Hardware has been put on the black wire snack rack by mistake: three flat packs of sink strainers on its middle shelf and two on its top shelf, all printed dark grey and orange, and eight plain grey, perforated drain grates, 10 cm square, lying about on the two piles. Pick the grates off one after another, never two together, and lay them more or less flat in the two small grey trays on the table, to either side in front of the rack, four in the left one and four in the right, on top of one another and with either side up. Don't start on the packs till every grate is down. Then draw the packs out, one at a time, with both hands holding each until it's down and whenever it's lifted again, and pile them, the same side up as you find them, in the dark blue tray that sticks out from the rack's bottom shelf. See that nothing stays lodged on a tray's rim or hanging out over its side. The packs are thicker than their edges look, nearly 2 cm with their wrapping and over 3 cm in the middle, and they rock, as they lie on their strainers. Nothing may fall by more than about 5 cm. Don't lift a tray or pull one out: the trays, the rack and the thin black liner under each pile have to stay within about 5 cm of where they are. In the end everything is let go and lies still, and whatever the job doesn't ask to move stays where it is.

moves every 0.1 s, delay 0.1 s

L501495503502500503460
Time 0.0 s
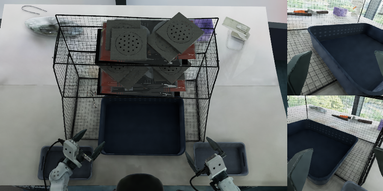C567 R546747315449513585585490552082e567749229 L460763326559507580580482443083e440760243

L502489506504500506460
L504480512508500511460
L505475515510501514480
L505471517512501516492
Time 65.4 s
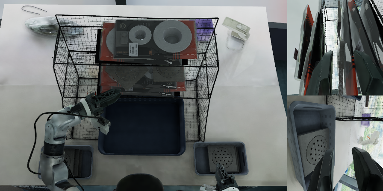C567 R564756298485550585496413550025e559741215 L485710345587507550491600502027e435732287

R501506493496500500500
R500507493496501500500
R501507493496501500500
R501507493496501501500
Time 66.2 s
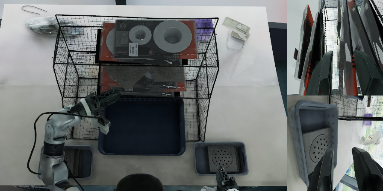C567 R564758296485552584496415552025e559739214 L485710345587507550491600502027e435732287

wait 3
L503501502
L505500503
L507501504
L507503505
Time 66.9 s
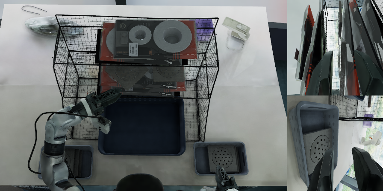C567 R564758296485552584496415553025e559739214 L486709346587506550492600502027e435732288

L508503505
L508502505
L508502505
L508502505
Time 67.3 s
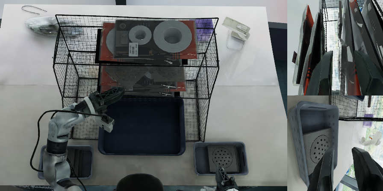C567 R564758296485552584496415553025e559739214 L488709347587506550492600502027e437732289

L508503505
L508503505
L508502505
L508502504
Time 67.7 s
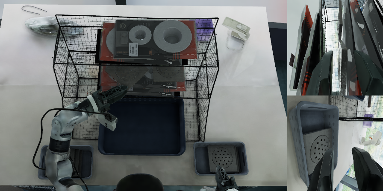C567 R564758296485552584496415553025e559739214 L490710348587506550492600502027e438732290

L506500503500500501474
L504499502500501501474
L503497501500501501488
L503495499500501500492
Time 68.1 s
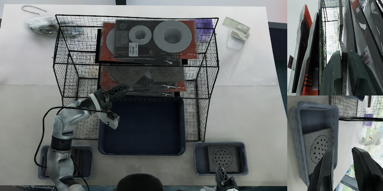C567 R564758296485552584496415553025e559739214 L491709350586507550490600502009e439732291

L502491498500501499492
L501488497501501499492
L501490497
L500493498
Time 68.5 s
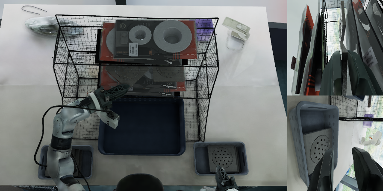C567 R564758296485553584496415553025e559739214 L491707349587508549490600501009e439731292

L501495499
L501495499
L501496499
L501496499
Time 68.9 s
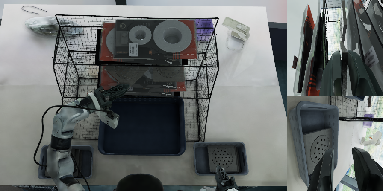C567 R564758296485553584496415553025e559739214 L491707349587508549490600501009e439730292

L501497499
L501498499
hold
hold
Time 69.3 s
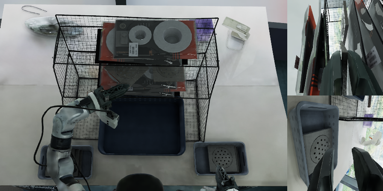C567 R564758296485553584496415553025e559739215 L491706349587507549491600502009e439731291

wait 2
R498495509501500501500 L499500491
R495489518503499501500 L498500482
R493483527506498502500 L498501471500500500492
R491481531506498502500 L500500466501501499492
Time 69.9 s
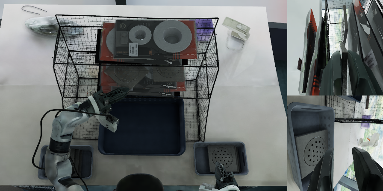C567 R563755301483550585495413550025e563741218 L491707343587507549491600502009e436733288

R491480532506498503500 L502500462503501498492
R490479532506498503500 L503500461504501498492
R490478530506499503500 L503501460504500498492
R489478530506499503500 L503501460504499498492
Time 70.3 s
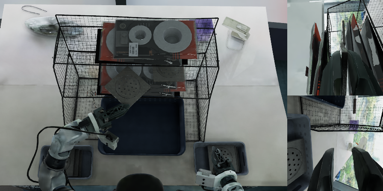C567 R559748312479543588495410543025e569744227 L492708331588504548493600505009e432737281

R489477529505499503500 L501503461504498498492
R489476529505499503500 L500505462505497498492
R488476527505500502500 L494510469505492499492
R487476526505500503500 L488515476505488500492e493516459
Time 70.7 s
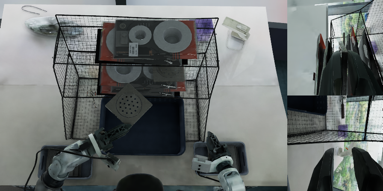C567 R553738323475535590498407536025e576745242 L493710315587499549496599510009e428743269

R486476526505500502500 L480521492503484501492
R487475526505501502500 L476525504502483501492
R486475525505502502500e504494542 L474528511500483502492
R485474523505502503500e501492542 L474532512499484503492
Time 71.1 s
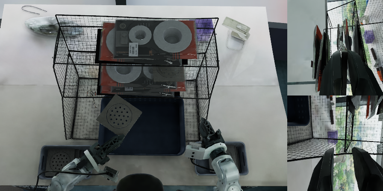C567 R547730331472529592499405530025e579743255 L487717313578497563495599511009e429749257

R484474522505502502500 L475534509497486503492
R484474521505502502500 L475536506495487502492
R486477520505503502500 L476537500494488502492
R488479519504503502500 L477538496494489502492
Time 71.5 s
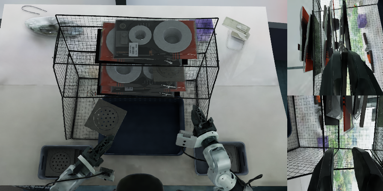C567 R539719339470521593503403523025e578738271 L477729315565501576492600505009e434754243

R491484518503503501500 L479537491494490501492
R494486518503503500500 L480537488493491501492
R496489517503503500500 L480535483493492501492
R497489516503503500500 L481534481493493501492
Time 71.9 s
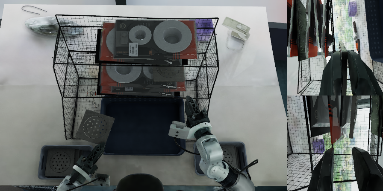C567 R534716344471520594504403523025e576735279 L469740311555505583493600498009e440755231

R498489515504503501500 L480532478492494501492e521493468
R499488514504502501500e491500513 L480531476491494500492e521492472
R500488513504502500500 L479529475491494500492
R500487512504502499500 L478528474490494500492
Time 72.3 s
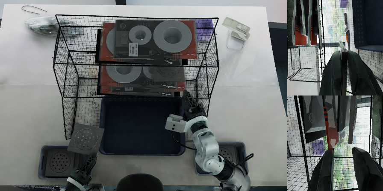C567 R533716348472520594506403523025e573735283 L462749304548511587495599491009e447752221

R500487510504502499500 L475526475490493499492
R500488509504501500500 L473525476489493499492
R501488506504501500500 L470524479489492499492
R501487504505501500500 L468524482488492499492
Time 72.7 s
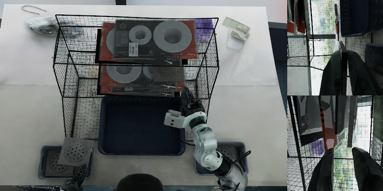C567 R533716351473521594505403523025e572735285 L452757297540519590497598481009e450749216

R500487502505500500500 L470524489489492499492
R500487502505500500500 L474524495490493499492
R501487501504501500500 L483524499492495499492
R502488501504501501500 L489525500493497500492
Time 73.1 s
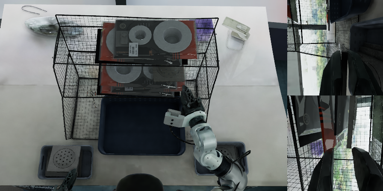C567 R532716351473520594505403522025e572735285 L443763296533525591499596474009e448748216

R502490501503501500500 L496523498494498499492
R502493501 L499521497495499499492
R501495501 L501516494488500501518
R501498500 L501512493481501502518
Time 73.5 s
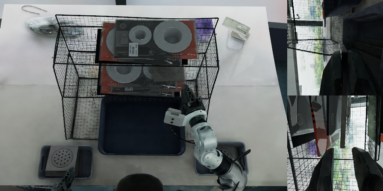C567 R532713352473517595505402519025e571734285 L441768297531529590500595470012e447748217

L502507492476500502513
L502505493476500501500
L501505491475499502500
L500505490475498503500
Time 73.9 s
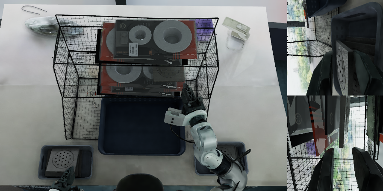C567 R533713352474517595505402519025e571734285 L442769297531552580495584447026e442742216

L496496484483498501500
L493489480491498500500
L493491481496499500500
L497490487501501499500
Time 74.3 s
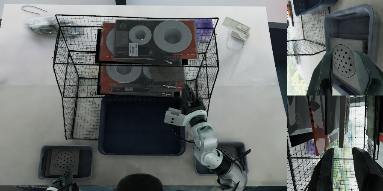C567 R533713352474517595505402519025e571734285 L440765293529561574495578438026e439736215

L498490491503501499500
L497491491503500498500
L497494492501500499500
L497497492500499499500
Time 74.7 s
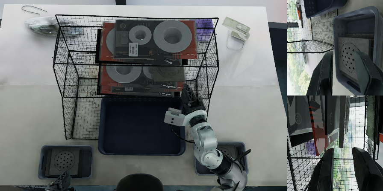C567 R533713352474517595505402519025e571734285 L440760292532554578494583444026e440735214

L498498493500499499500
L498498494500499499500
L498498494500500499500
L498498494501499498500
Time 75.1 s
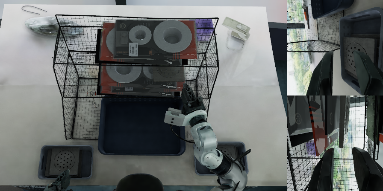C567 R533713352474517595505402519025e571734285 L440757292533551580494585448026e441735213

L498501494
L498504494
L498505495496499500500
L497506495496499500500
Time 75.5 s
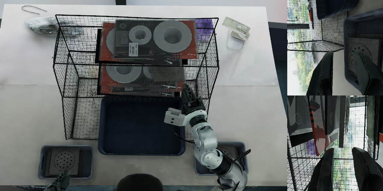C567 R533713352474517595505402519025e571734285 L441755292533547582495587452026e442735213

L497506495496499500500
L497506494495499500500
L499505495496499500500
L500503497
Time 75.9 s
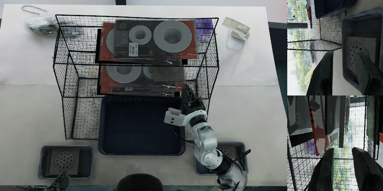C567 R533713352474517595505402519025e571734285 L440756291533550580496586449026e442735213

hold
L500502499
hold
hold
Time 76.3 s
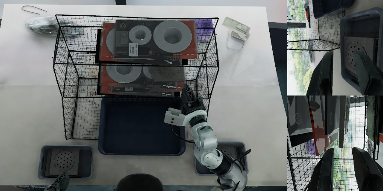C567 R533713352474517595505402519025e571734286 L440757291532550580496586448026e442734212

R499501503
R499502506
R499502508
R497502508
R497502508
R497502509
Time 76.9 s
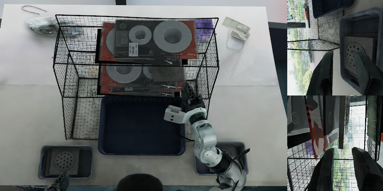C567 R532713354474517595505402519025e570734287 L440757291532550580496585448026e442734212

R497501509
R496501509
R496501508
R496501508
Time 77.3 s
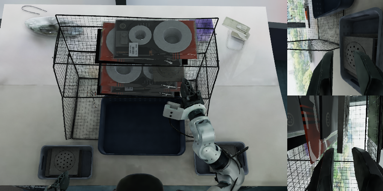C567 R532713357474517595505402519025e569733288 L440757291532550580496585448026e442734212

R496500508
R496500508
R497500506501499500474
R497500503502499500474
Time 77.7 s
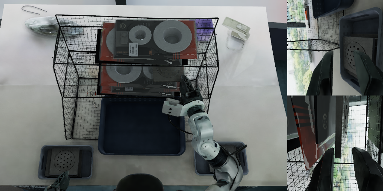C567 R531713360475517595505402519012e568733289 L440757291532550580496585448026e442734212

R497499501505499501488
R498500500505500502491
R498498499507500502491
R498496499507500502491
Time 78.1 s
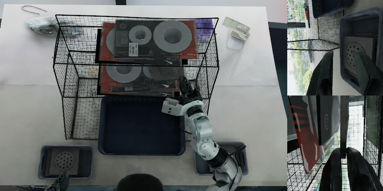C567 R531713360475512596506401514010e568735289 L440757291532550580496585448026e442734212

R498494499509500502491
R499492499510500502491
R499490498509500502492
R498486497509500502492
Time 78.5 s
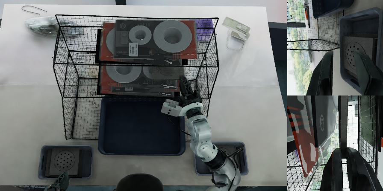C567 R531712360475502597509401505009e568737288 L440757291532550580496585448026e442734212

R498487497507500501492
R499492498504500501492
R499496499
R499496499
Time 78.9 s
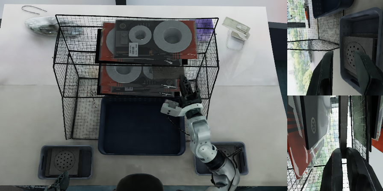C567 R531710359475498597510400500009e567738287 L440757291532550580496585448026e442734212

R499496499
R499497499
R499497499
R500498500
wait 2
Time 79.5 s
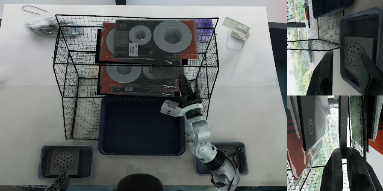C567 R531709359475496597510401499009e567738287 L440757291532550580496585448026e442734212

hold
hold
R503501492
R506500483
R511502473501500499492
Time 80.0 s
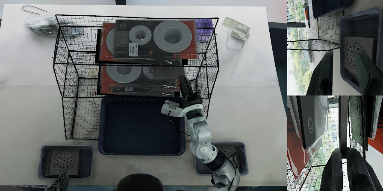C567 R532709357475496597510401499009e569739285 L440757291532550580496585448026e442734212

R516501468503500500492
R518502466503500500492
R517500466504500500492
R518500467505500500492
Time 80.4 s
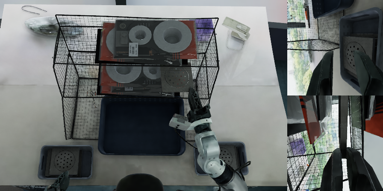C567 R540712346478495597510401497009e574742274 L440757291532550580496585448026e442734212

R518501468505500500492
R519502469505500500492
R520502469505500500492
R521505471505500500492
